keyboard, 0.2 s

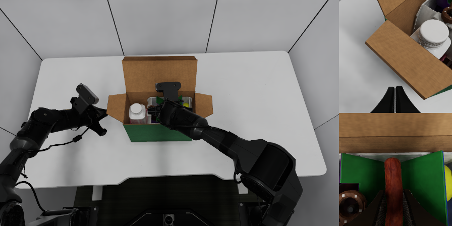R 4 721 351, -1 87 49, 100 1 1, 17. L -215 693 323, 49 73 48, 69 0 -72, 0. Camera 880, 0 91 42, 100 0 0

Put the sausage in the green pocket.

R> z14 L> s1
